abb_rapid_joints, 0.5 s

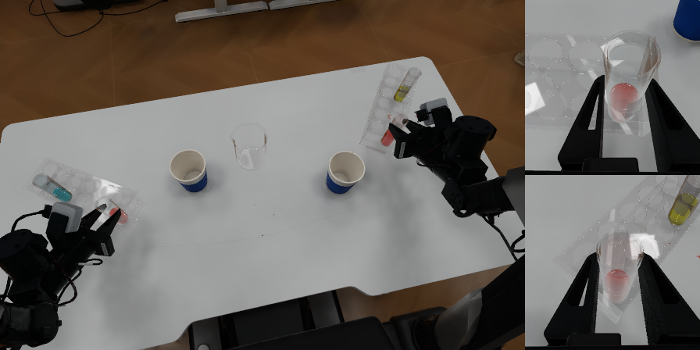R joints -10 105 -31 -51 14 -7, 425 -368 104, 90 9 -42, 10 -99 1, 29. L joints 6 105 -15 -63 -32 15, 358 280 82, 79 -45 -42, -50 -87 -1, 28. Camera 91 16 702, 42 -9 -90, -20 -98 0
T_ROB_R: MoveAbsJ [-9.7,104.9,-31.5,-51.2,13.8,-6.6], vmax, fine, tool0;
T_ROB_R: g_MoveTo 28.5;
T_ROB_L: MoveAbsJ [5.6,104.9,-15.0,-63.4,-31.9,15.4], vmax, fine, tool0;
T_ROB_L: g_MoveTo 28.3;

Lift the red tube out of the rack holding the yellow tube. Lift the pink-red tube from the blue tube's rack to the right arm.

T_ROB_R: MoveAbsJ [-10.0,102.7,-36.4,-42.6,14.5,-5.5], vmax, fine, tool0;
T_ROB_R: g_MoveTo 0.0;
T_ROB_L: MoveAbsJ [6.1,101.5,-18.8,-55.3,-33.2,13.8], vmax, fine, tool0;
T_ROB_L: g_MoveTo 0.0;
